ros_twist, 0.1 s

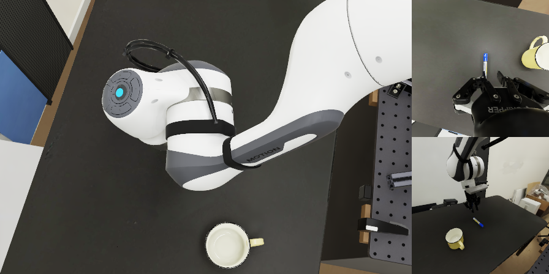R 570 146 130, -28 -10 -95, -19 98 -5, 40. Camera 511 386 989, 5 -30 -95, -99 -17 0

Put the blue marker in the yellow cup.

twist: {linear: {x: 0.036, y: -0.024, z: -0.028}, angular: {x: 0.02, y: 0.07, z: 0.01}}
gripper: {position: 0.039}
